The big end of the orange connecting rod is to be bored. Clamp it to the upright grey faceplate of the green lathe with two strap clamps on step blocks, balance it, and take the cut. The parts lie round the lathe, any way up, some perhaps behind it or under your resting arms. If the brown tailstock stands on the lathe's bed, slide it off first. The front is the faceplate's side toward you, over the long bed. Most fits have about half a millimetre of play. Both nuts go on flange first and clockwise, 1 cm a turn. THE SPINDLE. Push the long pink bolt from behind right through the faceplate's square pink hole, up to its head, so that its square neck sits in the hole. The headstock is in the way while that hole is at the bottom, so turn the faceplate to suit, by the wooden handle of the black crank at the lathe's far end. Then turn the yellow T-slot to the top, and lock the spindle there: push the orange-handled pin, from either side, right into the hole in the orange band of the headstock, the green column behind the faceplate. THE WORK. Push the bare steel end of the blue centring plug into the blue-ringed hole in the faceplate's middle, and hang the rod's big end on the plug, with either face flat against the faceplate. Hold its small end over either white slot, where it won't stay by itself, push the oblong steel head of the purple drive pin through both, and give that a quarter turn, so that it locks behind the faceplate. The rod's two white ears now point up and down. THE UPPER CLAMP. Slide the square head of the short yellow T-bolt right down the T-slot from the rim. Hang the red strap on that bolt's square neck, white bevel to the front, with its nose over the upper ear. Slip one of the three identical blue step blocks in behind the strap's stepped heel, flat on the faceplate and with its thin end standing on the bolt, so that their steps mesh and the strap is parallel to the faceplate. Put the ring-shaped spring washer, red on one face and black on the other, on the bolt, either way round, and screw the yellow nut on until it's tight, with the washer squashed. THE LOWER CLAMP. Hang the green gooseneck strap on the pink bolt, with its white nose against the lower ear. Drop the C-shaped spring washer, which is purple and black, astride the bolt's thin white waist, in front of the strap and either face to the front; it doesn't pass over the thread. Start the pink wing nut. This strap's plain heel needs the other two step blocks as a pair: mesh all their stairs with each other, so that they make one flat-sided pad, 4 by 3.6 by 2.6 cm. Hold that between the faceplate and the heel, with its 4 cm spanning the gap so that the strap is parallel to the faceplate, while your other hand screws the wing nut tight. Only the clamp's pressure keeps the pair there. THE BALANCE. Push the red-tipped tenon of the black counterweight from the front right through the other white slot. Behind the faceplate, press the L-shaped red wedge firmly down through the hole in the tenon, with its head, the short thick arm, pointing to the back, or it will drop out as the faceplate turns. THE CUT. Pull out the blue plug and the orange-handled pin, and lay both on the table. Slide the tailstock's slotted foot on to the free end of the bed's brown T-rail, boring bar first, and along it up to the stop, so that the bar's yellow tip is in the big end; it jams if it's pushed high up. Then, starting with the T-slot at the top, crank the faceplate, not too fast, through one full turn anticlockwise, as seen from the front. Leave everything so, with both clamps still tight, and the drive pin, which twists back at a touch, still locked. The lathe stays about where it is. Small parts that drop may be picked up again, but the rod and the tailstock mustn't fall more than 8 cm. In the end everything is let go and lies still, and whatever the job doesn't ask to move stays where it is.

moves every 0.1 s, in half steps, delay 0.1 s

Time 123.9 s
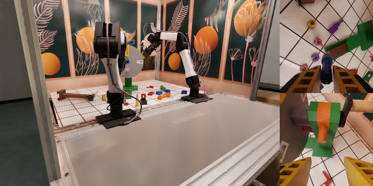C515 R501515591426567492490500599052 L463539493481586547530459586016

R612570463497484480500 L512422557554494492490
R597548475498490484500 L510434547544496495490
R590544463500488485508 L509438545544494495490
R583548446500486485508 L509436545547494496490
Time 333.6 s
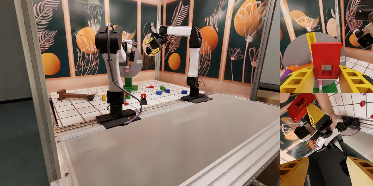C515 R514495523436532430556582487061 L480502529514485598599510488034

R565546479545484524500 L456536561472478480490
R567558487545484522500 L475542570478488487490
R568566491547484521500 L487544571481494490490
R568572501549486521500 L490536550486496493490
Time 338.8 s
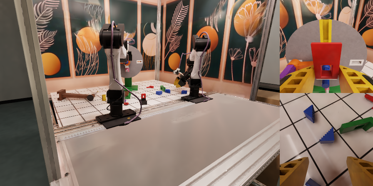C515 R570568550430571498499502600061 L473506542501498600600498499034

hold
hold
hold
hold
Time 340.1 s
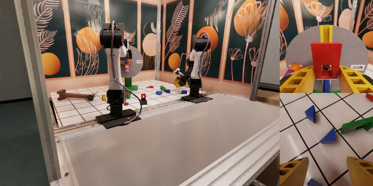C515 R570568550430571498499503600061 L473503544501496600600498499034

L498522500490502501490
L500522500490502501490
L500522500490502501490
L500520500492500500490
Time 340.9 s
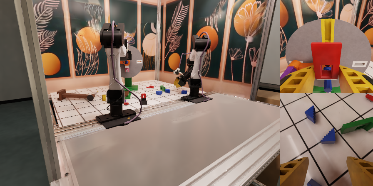C515 R570568550429571498499503600061 L472506544500501600600499500034

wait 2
L504498499
L504498499502504500490
L504498499
L504498499
hold
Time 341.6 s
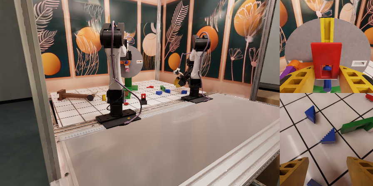C515 R570568550429571498499503600061 L473506544501501600600499499034

hold
hold
hold
hold
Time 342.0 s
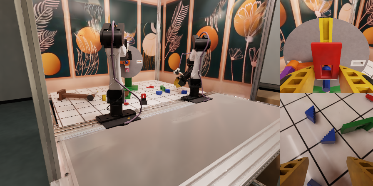C515 R570568550429571498499503600061 L473506544502501600600498498034

hold
hold
hold
hold
hold
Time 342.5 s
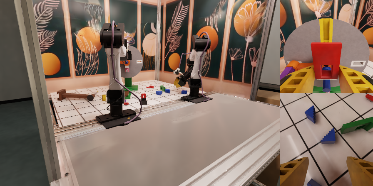C515 R570568550429571498499503600061 L473506544502501600600498498034

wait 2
L500504500
L500504500
L500504502
L499504504
L500504506
L500504508
L500502515
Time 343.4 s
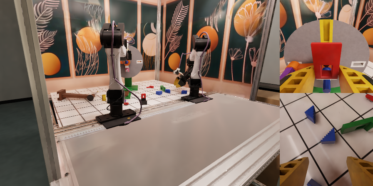C515 R570568550429571498499503600061 L473506544502500600600498498034

L500500516
L501494520
L500486523
L501488527
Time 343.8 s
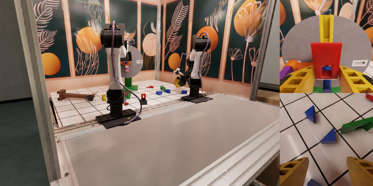C515 R570568550429571498500503600061 L473508546502501600600498498034

L500488523
L500488523
L500488523
L501488527
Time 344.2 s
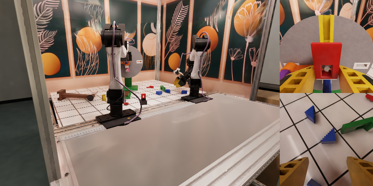C515 R570568550429571498500503600061 L473508548502501600600498498034

L499490521
L499490521
L499490521
L500490525
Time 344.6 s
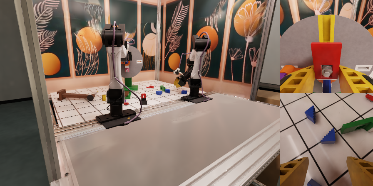C515 R570568550429571498500503600061 L473508550502501600600498498034

L500490525
L500490523
L499490521
L500490516
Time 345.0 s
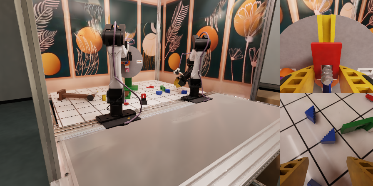C515 R570568550429571498500503600061 L473507553502501600600498498034

L500492515
L499492511
L499492511
L499492511
L499492511
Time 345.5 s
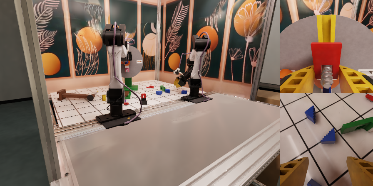C515 R570568550429571498500503600061 L473507554502501600600498498034

L500492508
L499494504
hold
hold
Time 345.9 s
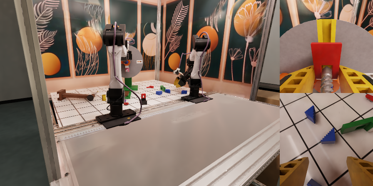C515 R570568550429571498500503600061 L473506555502499600600498498034

L500506500
L500506500
hold
hold
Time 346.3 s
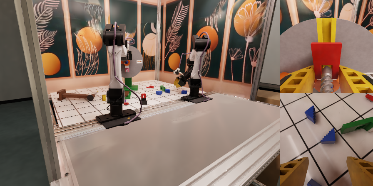C515 R570568550429571498500503600061 L473506555502501600600498498034

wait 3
L500502500
L500504500
L500506500
L500510500
L500510500
L500508500
L500506498
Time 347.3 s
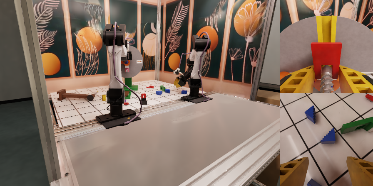C515 R570568550429571498500503600061 L473507555502501600600498498034

L500506498
L500506498
L501504498
L500506498
L501506498
L501504498
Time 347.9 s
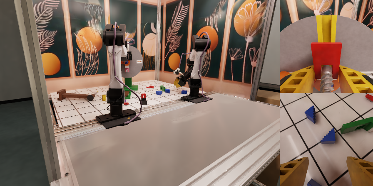C515 R570568550429571498500503600061 L473507555502501600600498498034

hold
hold
hold
R496504501
R490508501502498501500
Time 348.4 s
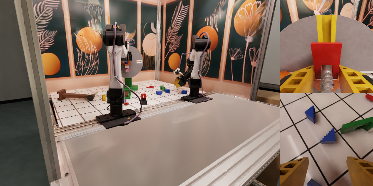C515 R570568550429571498500503600061 L473507555502500600600498498034

R485512500
R483514496
R482518492
R483522490496498501500
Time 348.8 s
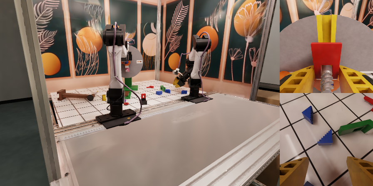C515 R568568552430571499498500600061 L473507555502500600600498498034

R483522490
R483522490
R483522490
R482524488
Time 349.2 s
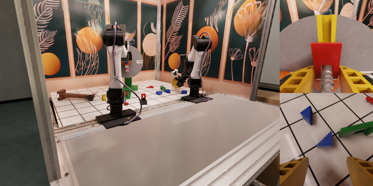C515 R566570552430571498497500600061 L473507555502500600600498498034

R483522490
R483524490494500501500
R483522492
R487520491
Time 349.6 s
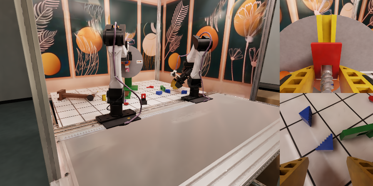C515 R564572552430571497497501600061 L473507555502500600600498498034

R489520488
R489520488
R486524487
R484524487
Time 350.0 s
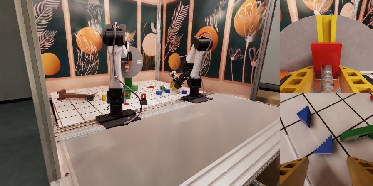C515 R562573552430571497497501600061 L473507555502500600600498498034

R485524489
R485522491
R487524491
R487524491500500500500
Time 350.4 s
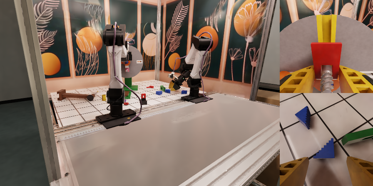C515 R560575552429571497497502600061 L473507555502500600600498498034

R487524491
R492520492
R496516493
R500514492
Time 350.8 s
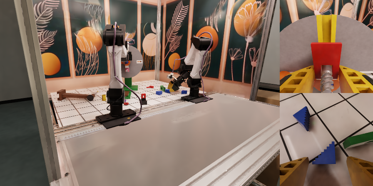C515 R558577552429570497497501600061 L473507555502500600600498498034

R501514489
R501514487
R500514485
R501512489
